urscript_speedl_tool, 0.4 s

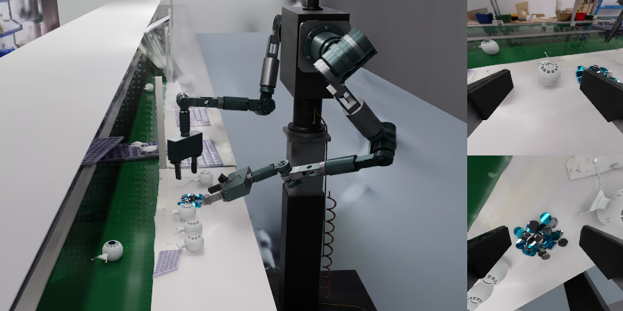R -186 759 1877, 0 100 0, 63 0 78, 80. L -82 753 1655, -88 45 13, 14 -2 99, 80. Base. Camera 860, 0 34 94, 100 0 0

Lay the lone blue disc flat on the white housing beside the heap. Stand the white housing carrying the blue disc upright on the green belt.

speedl(in_tool([0.001, -0.005, 0.013, 0.01, -0.01, -0.03]), a=5) # right
rq_move(127) # right
speedl(in_tool([-0.014, 0.010, 0.012, -0.01, -0.01, 0.01]), a=5) # left
rq_move(0) # left
set_base([0.002, 0.000, 0.000])
